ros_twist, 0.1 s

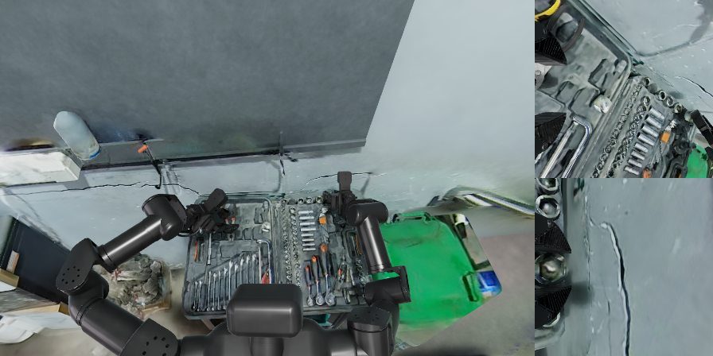R 666 -303 254, 70 7 -71, 4 -100 -6, 36. L 492 122 369, 35 -50 -79, -84 -54 -3, 53. Camera -85 -8 1469, 57 -1 -82, -4 -100 -1

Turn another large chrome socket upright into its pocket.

right_twist: {linear: {x: 0.002, y: -0.003, z: -0.016}, angular: {x: -0.11, y: 0.12, z: -0.02}}
right_gripper: {position: 0.025}
left_twist: {linear: {x: 0.002, y: 0.031, z: -0.006}, angular: {x: 0.00, y: 0.08, z: 0.08}}
left_gripper: {position: 0.054}
